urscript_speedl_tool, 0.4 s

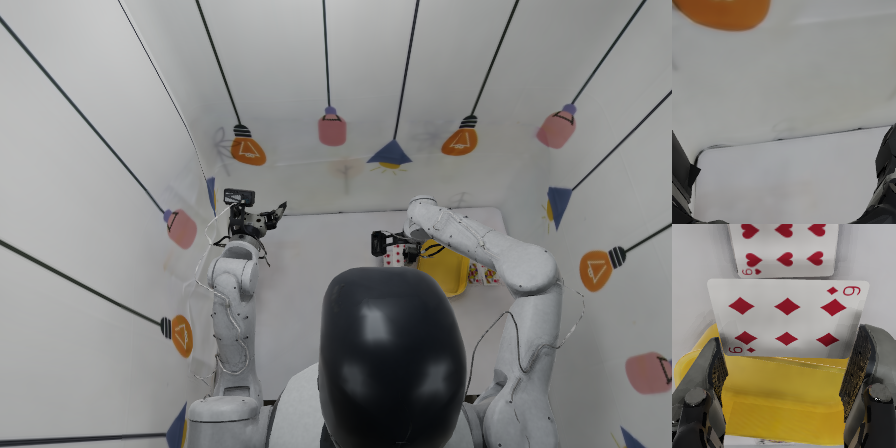R 195 1160 482, -6 100 1, 2 -1 100, 76. L -221 919 536, 12 26 96, 99 -2 -12, 120. Camera 1258, -2 89 45, 100 2 0

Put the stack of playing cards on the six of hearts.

speedl(in_tool([0.029, -0.005, 0.154, 0.00, 0.01, -0.07]), a=5) # right
rq_move(97) # right
speedl(in_tool([0.000, 0.000, 0.000, 0.00, 0.00, 0.00]), a=5) # left
rq_move(0) # left
